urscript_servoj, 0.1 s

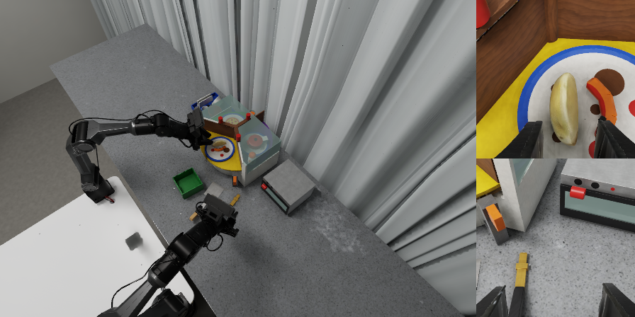R joints 6 60 -61 10 42 -8, 307 -229 207, 77 24 -59, 30 -96 -1, 49. L joints -29 103 -92 1 36 -6, 451 78 156, 67 -33 -67, -44 -90 1, 32. Camera 111 -516 1065, 34 41 -84, 77 -64 0
servoj([0.1133, 1.0437, -1.0627, 0.1726, 0.7246, -0.1482]) # right
rq_move(130) # right
servoj([-0.5056, 1.8046, -1.6103, 0.0231, 0.6354, -0.1042]) # left
rq_move(174) # left

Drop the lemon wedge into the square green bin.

rq_move(128) # right
servoj([-0.5112, 1.8028, -1.6077, 0.0434, 0.6156, -0.1181]) # left
rq_move(176) # left
